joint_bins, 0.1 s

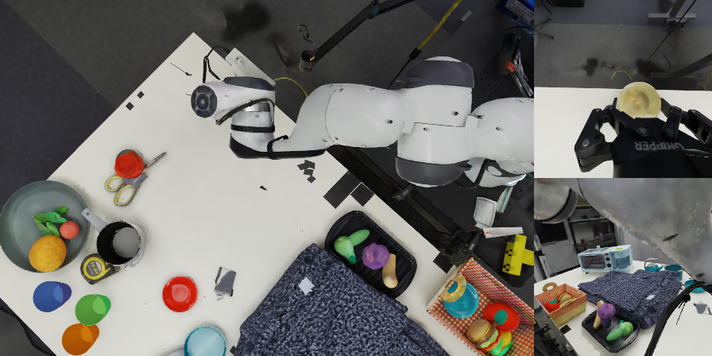R joints -41 58 -23 -80 -2 122 -54, 277 -600 21, -44 -1 -90, 0 100 0, 88. Camera 551 -309 1215, -10 -9 -99, -67 74 0

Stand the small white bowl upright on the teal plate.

128 128 128 129 128 128 128 255
